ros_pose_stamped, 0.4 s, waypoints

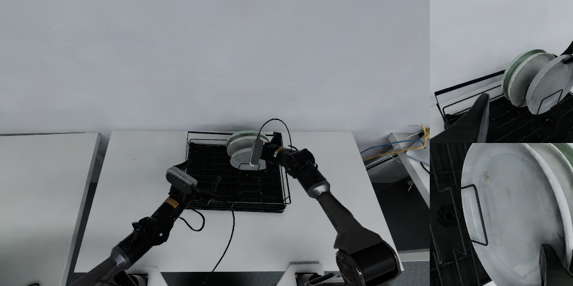R 435 -155 199, 59 17 -79, 81 -20 56, 10. L 315 66 278, 82 -53 -24, -54 -84 1, 102. Camera 57 39 909, 50 -2 -87, 0 -100 2
right_pose: {position: {x: 0.4353, y: -0.1551, z: 0.1991}, orientation: {x: 0.715, y: 0.620, z: 0.293, w: 0.134}}
right_gripper: {position: 0.0103}
left_pose: {position: {x: 0.3153, y: 0.0655, z: 0.2777}, orientation: {x: 0.756, y: -0.219, z: 0.590, w: 0.177}}
left_gripper: {position: 0.1022}

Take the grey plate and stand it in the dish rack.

right_pose: {position: {x: 0.4375, y: -0.1504, z: 0.1833}, orientation: {x: 0.714, y: 0.618, z: 0.299, w: 0.134}}
right_gripper: {position: 0.0000}
left_pose: {position: {x: 0.3152, y: 0.0652, z: 0.2778}, orientation: {x: 0.757, y: -0.217, z: 0.591, w: 0.175}}
left_gripper: {position: 0.1026}
